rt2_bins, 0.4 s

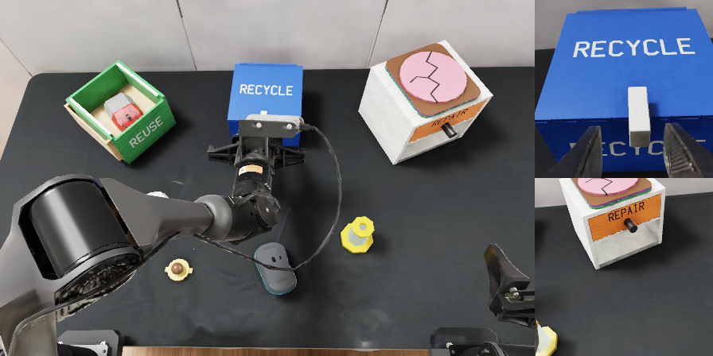R 118 -307 257, 88 -1 -47, -4 -100 -5, 100. L 397 29 109, 91 -5 -41, -5 -100 -1, 33. Camera -1 -5 718, 44 3 -90, 0 -100 -3

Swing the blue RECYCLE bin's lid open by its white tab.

0 128 128 128 128 128 128 0 136 128 124 128 128 128 172
